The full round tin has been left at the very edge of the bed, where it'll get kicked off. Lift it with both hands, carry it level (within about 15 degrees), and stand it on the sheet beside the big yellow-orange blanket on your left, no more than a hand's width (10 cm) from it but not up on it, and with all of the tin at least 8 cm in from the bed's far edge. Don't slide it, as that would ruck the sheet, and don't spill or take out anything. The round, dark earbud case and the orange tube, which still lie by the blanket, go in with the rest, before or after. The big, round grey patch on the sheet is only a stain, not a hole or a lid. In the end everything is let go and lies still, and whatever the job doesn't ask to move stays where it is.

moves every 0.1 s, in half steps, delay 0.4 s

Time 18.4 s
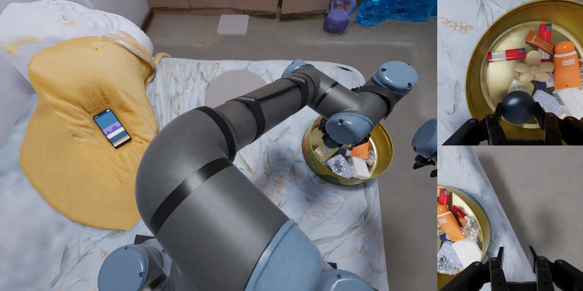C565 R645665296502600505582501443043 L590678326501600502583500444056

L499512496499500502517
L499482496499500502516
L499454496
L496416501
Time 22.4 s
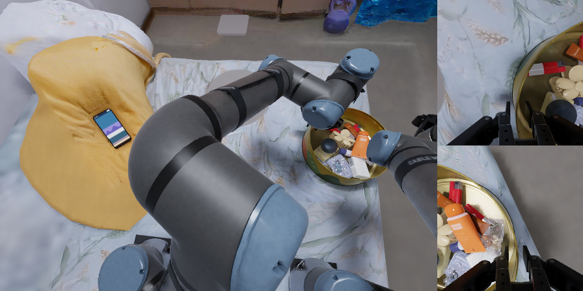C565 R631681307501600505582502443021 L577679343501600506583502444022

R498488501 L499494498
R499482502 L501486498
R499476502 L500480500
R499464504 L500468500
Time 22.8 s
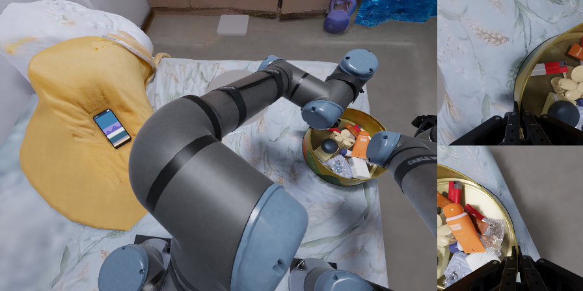C565 R631681306501600505582502443004 L577680343501600505583502444004

R499456504 L500458500
R499446504 L500448500
R499438504 L500440500
R499450504 L500452500
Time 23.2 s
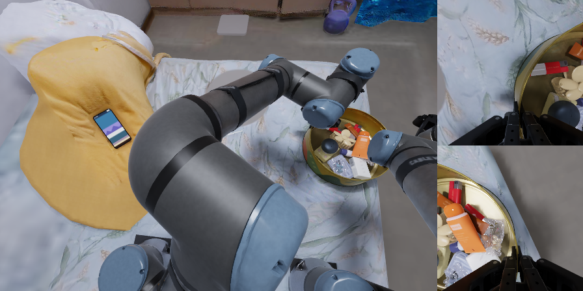C565 R631680306501600505582502443004 L577678343500600505583503444004

R499462504 L500464500
R499476504 L500478500
R499486504 L500488500
R499492504 L500494500
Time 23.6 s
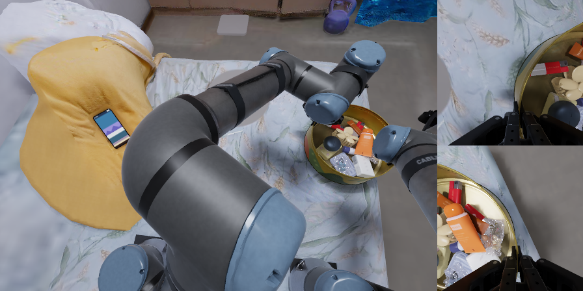C565 R631674306501600505582502443004 L577672343500600505583503444004

R499494504 L500496500
R499496502
R499496502
hold
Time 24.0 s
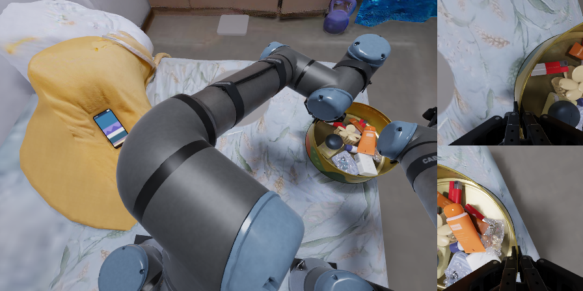C565 R631671306501600505582502443004 L577670343500600505583503444004

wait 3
R482500505 L483500501
R465500507 L465500505
R434500513 L435502509
R407502513 L409504512
R376504519 L379504518
R352504523 L355506521
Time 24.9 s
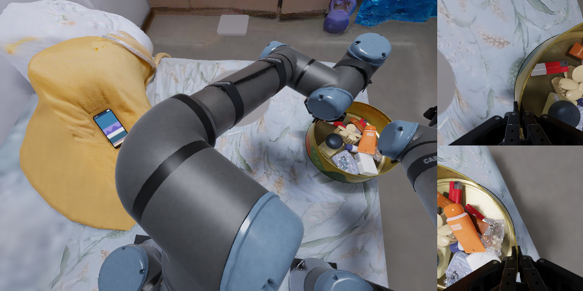C565 R630670307501600505582502443004 L576669344500600506583503444004

R335506524 L338506523
R325506525498500501496 L327508524
R320508526 L323510525496500499497
R318508527 L318510525
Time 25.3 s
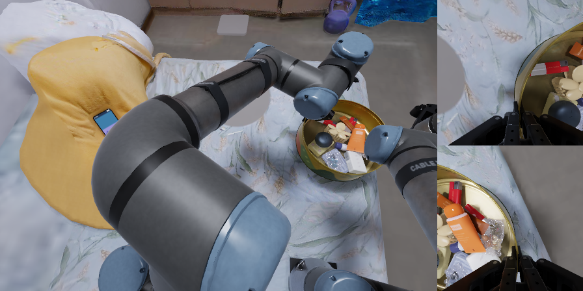C565 R618670309501600505582502443004 L564669346500600506583503444004

R316510527 L318512525
R316510527 L318512525
R316512525 L319514523
R316512525 L319514523
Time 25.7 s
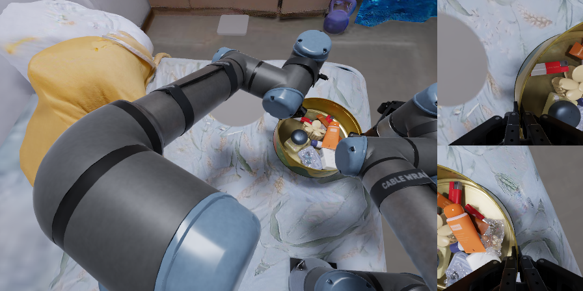C565 R597671312501600505582502443004 L543670349500600505583503444004

R316514527 L318516525
R316514527 L316516525
R316514527498500499496 L316518525
R315514529 L316518525
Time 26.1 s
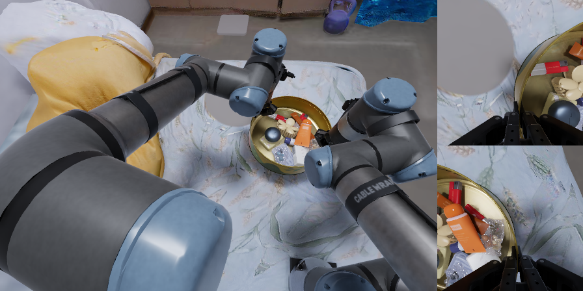C565 R575672316501600504582502443004 L521671353500600504583502444004

R315516529 L316520525
R315518529 L316520525498500499497
R318522527 L318524525
R320526528 L323528525
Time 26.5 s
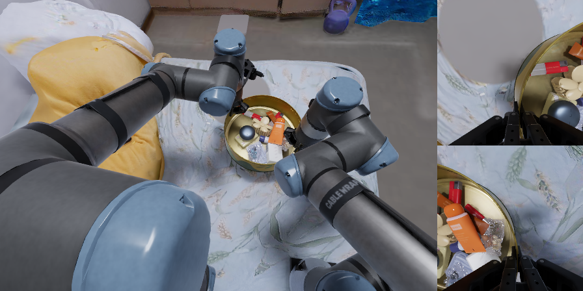C565 R556673319501600504582502443004 L502672356500600504583502444004

R333532525 L334534522
R343536524 L345538520
R365544520 L367546516
R383550517 L386554513
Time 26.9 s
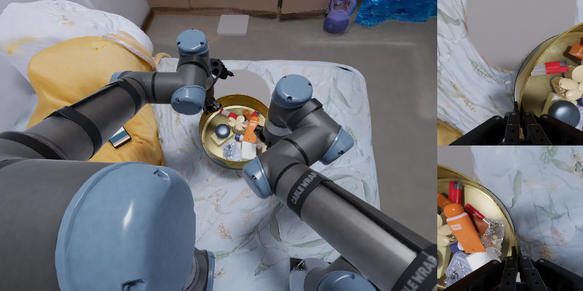C565 R531676323501600503582501443004 L477675360501600504583502444004

R415556513 L416560510
R439560510 L440564506
R463554506 L464556502
R481546503 L481550501
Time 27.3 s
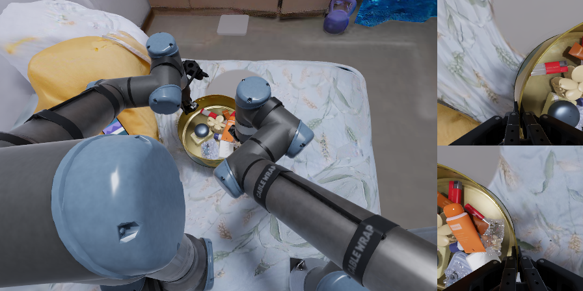C565 R513680325501600503582501443004 L459679363501600504583502444004

R489532501 L490536497
R496522501 L497526497
R498512499499500502528 L499516496498500499529
R500506500499500502528 L501510496498500499529
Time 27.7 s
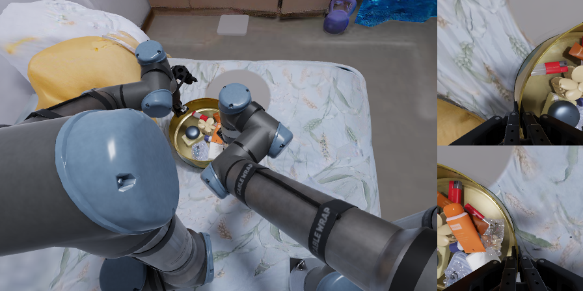C565 R506686326501600503582501443004 L452685364500600504583502444004

R500504500500500500528 L501508496498500499529
R500502500500500500528 L501506496498500499529
R502480499498500499518 L499484496498500499518
R502458499498500499505 L499460496
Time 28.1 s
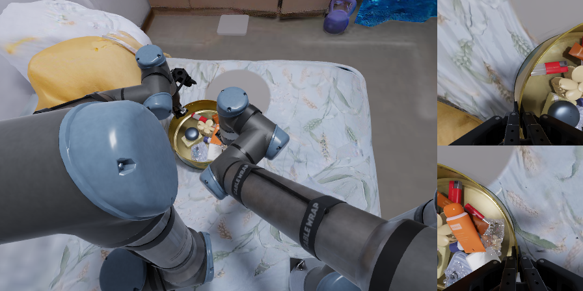C565 R506689326501600503582501443004 L451687364500600504583502444004

R501424498 L499426496
R501394498 L499394498
R501384498500500500540 L498382499500500500540
R501380498500500500540 L498378499502500501540
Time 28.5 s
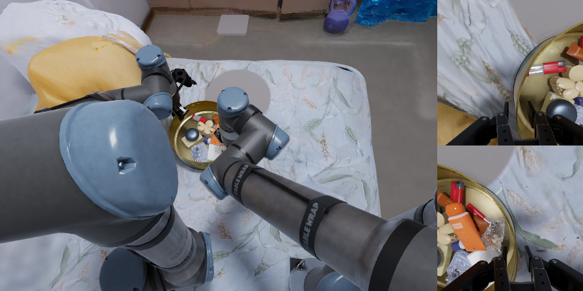C565 R505688326501600503582501443032 L452687363501600503583501444033

R501392498500500500540 L498390499502500501540
R501406498500500500540 L498404499502500501540
R500432500500500500540 L498432499500500500540
R500456500502500501530 L498454501500500500529
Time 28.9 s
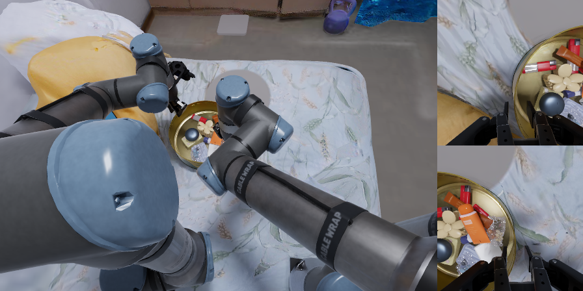C565 R505676326501600503582501443032 L452675363501600502583501444033

R500476500502500501516 L498474501500500500515
R500488500502500501515 L498484501500500500515
R500494500500500500507 L498492501502500501507
R500496500 L498494501
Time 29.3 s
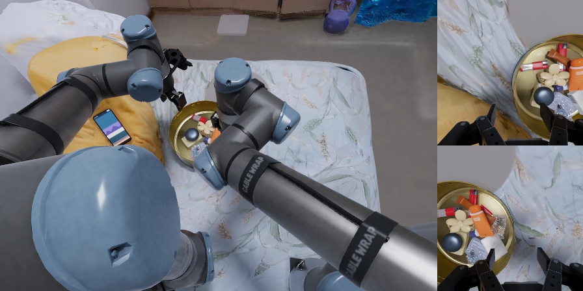C565 R506665326501600503582501443072 L452665363501600503583501444073

L499496502
hold
hold
hold
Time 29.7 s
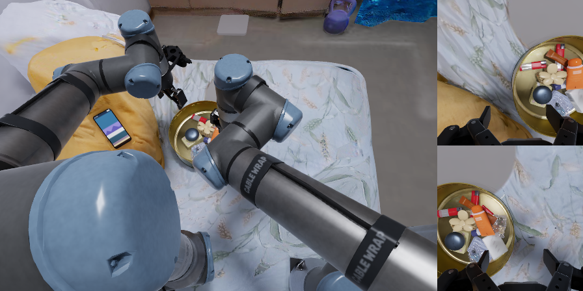C565 R506664326500600503582501443087 L452664363501600502582501443088

hold
hold
hold
hold
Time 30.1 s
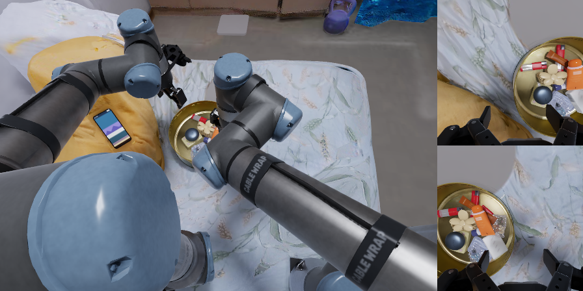C565 R506664326501600503582501443087 L451663363501600503582501443088

hold
hold
hold
hold
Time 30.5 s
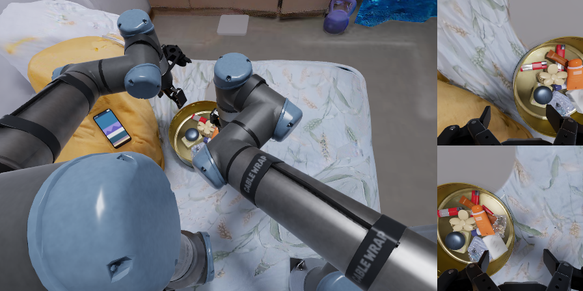C565 R506664326500600503582501443087 L451663363501600503583501444088

hold
hold
hold
hold
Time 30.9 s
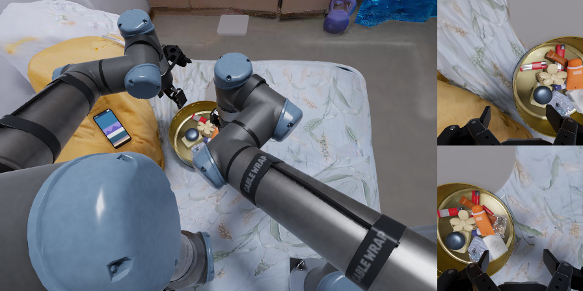C565 R505664326500600503582501443087 L452663363501600503583501444088

done
